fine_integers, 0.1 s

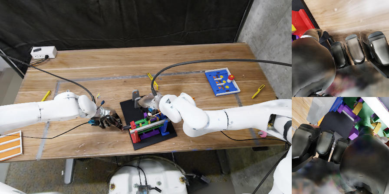R 435 -2 117, -10 4 -99, -96 -25 8, 27, tips -18 -147 239, -17 -182 239, 3 -143 142, 23 -147 143, 40 -148 124. L 415 115 36, -56 -47 -68, 67 24 -71, 15, tips -40 154 229, -41 179 230, -19 151 138, 1 153 133, 18 163 120. Camera 34 36 875, 55 -5 -83, -10 -100 0
43488,-165,11714,24597,-19053,-1629,2724,-1794,-14682,23856,-1697,-18215,23943,285,-14331,14176,2291,-14679,14286,3992,-14828,12442,41496,11520,3582,-14251,-22715,11062,1524,-3990,15404,22899,-4105,17883,22970,-1934,15061,13830,117,15255,13305,1787,16349,12038

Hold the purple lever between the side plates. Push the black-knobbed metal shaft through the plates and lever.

43671,-170,11949,24642,-19125,-1576,2911,-1776,-14722,23843,-1698,-18220,23944,281,-14338,14168,2293,-14676,14290,3992,-14828,12441,41885,11193,3579,-14277,-22756,11033,0,-4013,15328,22939,-4100,17868,22964,-1931,15055,13838,117,15255,13305,1787,16349,12038
